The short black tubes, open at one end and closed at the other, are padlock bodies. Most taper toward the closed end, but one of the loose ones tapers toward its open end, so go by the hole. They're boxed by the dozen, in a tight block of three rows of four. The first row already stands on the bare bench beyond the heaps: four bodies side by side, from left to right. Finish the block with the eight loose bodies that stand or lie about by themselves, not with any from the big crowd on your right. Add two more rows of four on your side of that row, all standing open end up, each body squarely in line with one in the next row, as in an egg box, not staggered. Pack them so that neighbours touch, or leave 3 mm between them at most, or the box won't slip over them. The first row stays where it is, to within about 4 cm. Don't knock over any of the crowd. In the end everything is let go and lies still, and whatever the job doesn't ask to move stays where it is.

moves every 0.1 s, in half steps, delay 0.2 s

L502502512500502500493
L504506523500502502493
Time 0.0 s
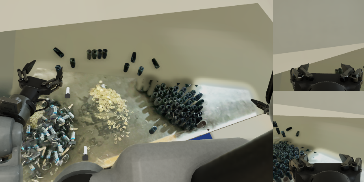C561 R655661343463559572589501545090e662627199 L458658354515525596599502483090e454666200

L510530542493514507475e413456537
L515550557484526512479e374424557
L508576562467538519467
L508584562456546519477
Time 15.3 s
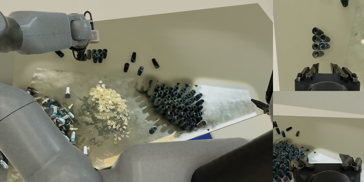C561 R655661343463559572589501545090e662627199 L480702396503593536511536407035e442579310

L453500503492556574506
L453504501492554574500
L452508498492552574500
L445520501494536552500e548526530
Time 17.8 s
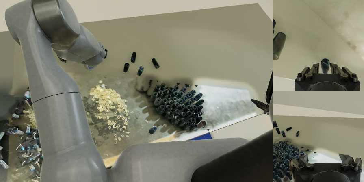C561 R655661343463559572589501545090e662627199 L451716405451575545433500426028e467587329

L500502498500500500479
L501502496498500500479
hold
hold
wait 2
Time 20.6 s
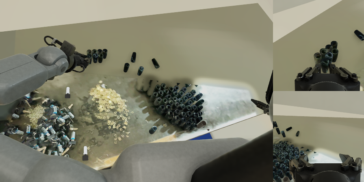C561 R655661343463559572589501545090e662627199 L487705397535568564587502451022e416614284

L497500504
L495500503
L497500504
hold
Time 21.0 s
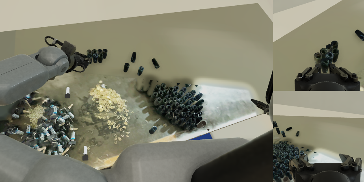C561 R655661343463559572589501545090e662627199 L487706398535568565587502451022e417615284

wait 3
L501506506
L506510513
L506512511
L503510507
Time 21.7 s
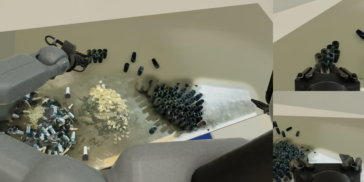C561 R655661343463559572589501545090e662627199 L487707399534568565587503451022e417615285

L500506502
hold
hold
hold
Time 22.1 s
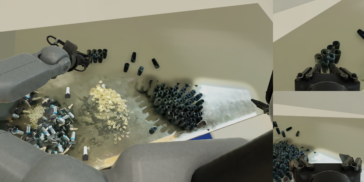C561 R655661343463559572589501545090e662627199 L487708400534568565587503451022e418616287

R486500496 L500502500500500502514
R471500493 L500502500500500502507
R434510483498492500484e491456480 L494490489500500500505
R406518477498482500484e495438481 L487478478
R390540464490460496476 L462456460500500500504
R386546466489442494484 L444438445
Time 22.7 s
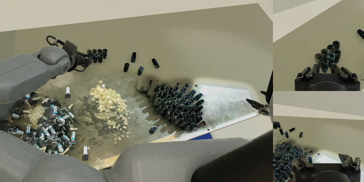C561 R646661341460558571587500549081e661624198 L486707399534568565587503451029e417615284

R387548470489430490478 L418430444500500500515
R389548472491426491485e592458612 L411432445500500500513
R391550475491424491485e590466632 L416442456502500500509
R391554471492422489492 L433450465
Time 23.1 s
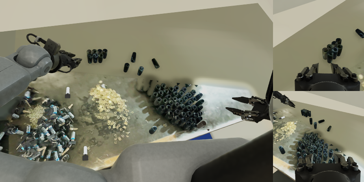C561 R624669334439565546560499580055e671615208 L473695389534568564587503451039e411611268

R389552472496422487500 L457466477
R389552472498422488500 L474476486
R387554470498428489500 L493488491
R385556470498434489500 L498494498
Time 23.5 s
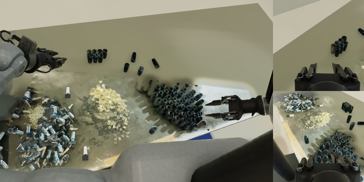C561 R603680328431572508511499599044e686611237 L460687382534568565587503451044e409610254

R384558467499456494500
R385560470500474498500
R407556463498486498500
R426548468498492500500
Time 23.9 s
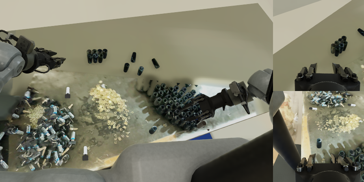C561 R581691324436576485475499597044e689611269 L460686381534568565587503451044e409610253

R453534476
R473526481
R487514490
R495506493
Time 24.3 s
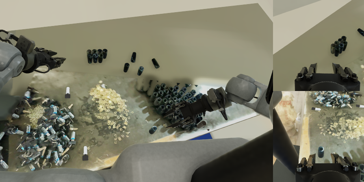C561 R569699320437576482471499596044e687612282 L460686381534568565587503451044e409610253

hold
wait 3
R491512494
R481526491
R472536483
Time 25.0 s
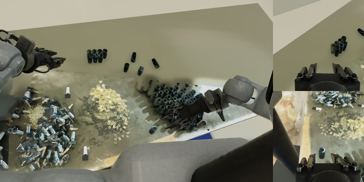C561 R567701319437576481471500596044e687612285 L460686381534568565587503451044e409610253

R468540483
R476532486496500499500
R487522490
R494510497498500500460
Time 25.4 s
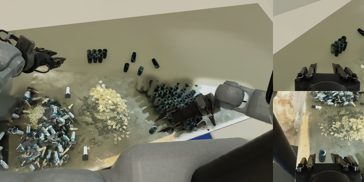C561 R562707317437576481471500596044e685614290 L460686381534568565587503451044e409610253

R500504500500500500460
R502500502500500500467
R502500502500500500481
R502500502500500500481
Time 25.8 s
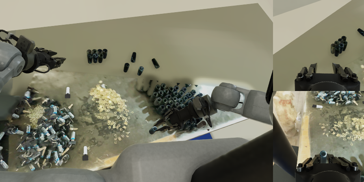C561 R561709316437576480471501596020e684615292 L460686381534568565587503451044e409610253

R502500502500500500481
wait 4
R497488508
R494474511
R470464548502506502490
R447464577501508504490
R431474604501516508490
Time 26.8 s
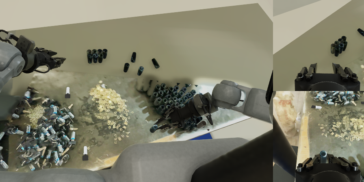C561 R560706318437576481472502596020e683614294 L460686381534568565587503451044e409610253

R423482615498524512490
R423492615496532512490
R424496611496536510490
R422498607497538506490
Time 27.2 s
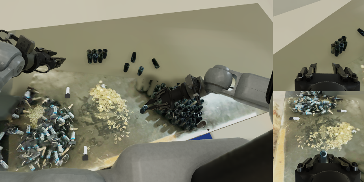C561 R547701340431571490488502599020e677617306 L460686381534568565587503451044e409610253

R420498607496538501490
R417498604496540499490
R416498606498542498490
R413500602499540496490e408512581
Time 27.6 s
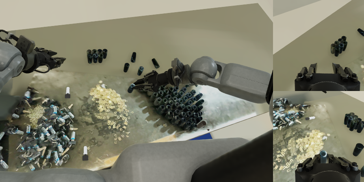C561 R534702364429570510518504598020e667621318 L460686381534568565587503451044e409610253

R411502601497540493490e391500584
R418504594500532490490
R420504584501522492490
R430508568501512496490e409482548
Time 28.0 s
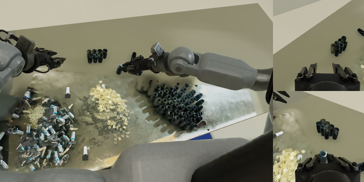C561 R520703387439574530549504587020e650624333 L460686381534568565587503451044e409610253

R443514552500506500490e423470540
R466514533
R479514515
R488510502
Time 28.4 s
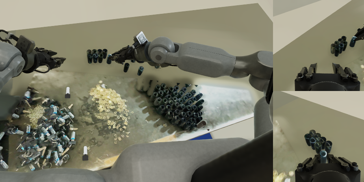C561 R508705401444575536557503582020e634623342 L460686381534568565587503451044e409610253

R494506499e489486506
R496502497e493484505
hold
R496498497
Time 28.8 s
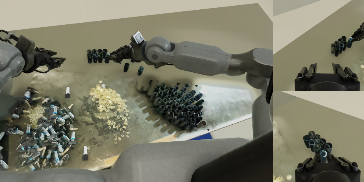C561 R507707402444575536557503582020e631622343 L460686381534568565587503451044e409610253

R496500497
R496500497
hold
hold
hold
